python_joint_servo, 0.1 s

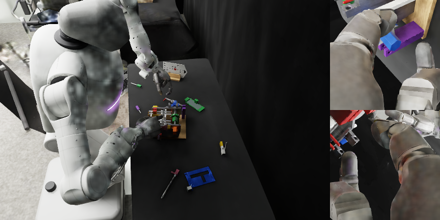R joints 34 -63 10 121 -105 -36 -22, 294 -27 145, 16 78 -60, -98 17 -4, 28, tips -46 -76 197, -43 -112 197, -24 -78 97, -5 -82 91, 16 -87 80. L joints 105 -49 -62 103 -19 -26 10, 371 184 113, -8 -73 -67, 78 38 -50, 32, tips -46 74 197, -45 116 197, -25 77 99, -5 79 94, 14 83 85. Camera 259 -829 1058, 8 68 -73, 99 -12 0
right.servo_j([0.598, -1.107, 0.179, 2.112, -1.827, -0.622, -0.387])
right.gripper.move(0.028)
right.move_thumb(-0.046, -0.076, 0.197)
right.move_index(-0.043, -0.112, 0.197)
right.move_middle(-0.024, -0.078, 0.097)
right.move_ring(-0.005, -0.082, 0.091)
right.move_little(0.016, -0.087, 0.080)
left.servo_j([1.839, -0.864, -1.079, 1.794, -0.332, -0.454, 0.173])
left.gripper.move(0.032)
left.move_thumb(-0.046, 0.074, 0.197)
left.move_index(-0.045, 0.116, 0.197)
left.move_middle(-0.025, 0.077, 0.099)
left.move_ring(-0.005, 0.079, 0.094)
left.move_little(0.014, 0.083, 0.085)

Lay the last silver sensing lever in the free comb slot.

right.gripper.move(0.031)
right.move_thumb(-0.046, -0.077, 0.197)
right.move_index(-0.043, -0.111, 0.197)
left.servo_j([1.810, -0.865, -1.076, 1.798, -0.331, -0.527, 0.176])
left.gripper.move(0.031)
